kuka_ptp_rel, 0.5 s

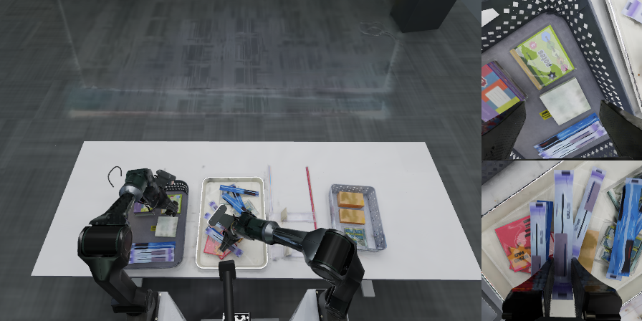R joints 59 103 -62 -10 35 9, 225 22 74, 23 22 -95, 80 -59 6, 19. L joints 0 100 -63 -9 58 32, 314 269 94, -2 -8 -100, -48 -87 8, 88. Camera -84 -18 1031, 54 0 -84, -1 -100 -1

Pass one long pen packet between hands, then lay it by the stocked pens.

R: PTP_REL {A1 1.55, A2 0.03, A3 -0.91, A4 -0.12, A5 -0.44, A6 0.91}
R: GRIP(6.5)
L: PTP_REL {A1 -6.16, A2 -2.82, A3 1.35, A4 1.03, A5 0.39, A6 -26.98}
L: GRIP(87.0)
